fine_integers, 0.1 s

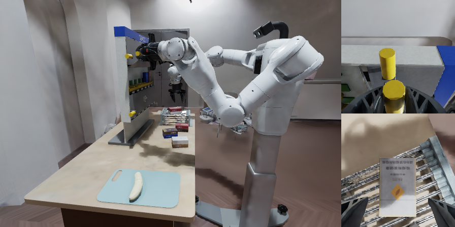R 501 -479 163, -9 -24 -97, -94 33 0, 66. L 610 91 497, 87 -50 0, 0 0 100, 20. Camera 317 903 447, 17 -95 -27, -98 -17 0
50077,-47907,16298,16884,-23851,2189,6615,60989,9101,49679,14143,8184,8139,2002

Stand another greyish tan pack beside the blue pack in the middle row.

49908,-48525,14338,17207,-24029,1876,7484,60999,9102,49691,14123,8192,8141,1630
